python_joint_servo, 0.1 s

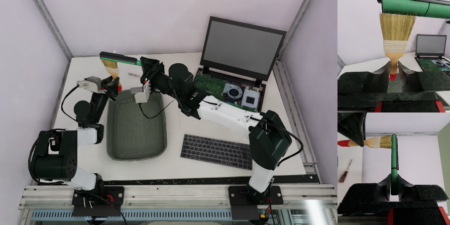R joints 48 101 80 23 -9 -89, 386 112 353, 55 84 1, 0 -2 100, 18. L joints -1 87 26 77 18 -8, 408 243 242, 90 -32 28, -35 -93 6, 24. Camera -181 -3 958, 51 3 -86, 0 -100 -3
right.servo_j([0.833, 1.771, 1.389, 0.395, -0.157, -1.556])
right.gripper.move(0.018)
left.servo_j([-0.017, 1.511, 0.450, 1.348, 0.317, -0.147])
left.gripper.move(0.024)

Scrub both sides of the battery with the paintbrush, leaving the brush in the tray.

right.servo_j([0.832, 1.770, 1.388, 0.389, -0.153, -1.553])
right.gripper.move(0.000)
left.servo_j([-0.038, 1.505, 0.448, 1.338, 0.287, -0.156])
left.gripper.move(0.000)
